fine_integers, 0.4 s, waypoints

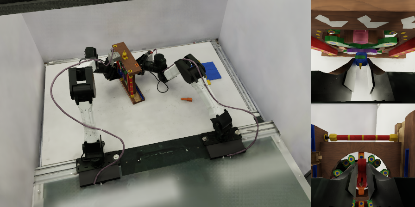R 511 68 114, 52 86 0, 0 0 -100, 17. L 451 137 118, 24 -84 -49, -96 -27 -2, 22. Camera -595 162 1148, 61 -14 -78, -22 -98 0
51114,6833,11383,-15243,4269,-4241,1729,45101,13743,11784,18194,-13992,10750,2162

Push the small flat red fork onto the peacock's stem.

50316,6811,11367,-15226,4155,-4160,0,45100,13739,11785,18215,-13983,10743,19
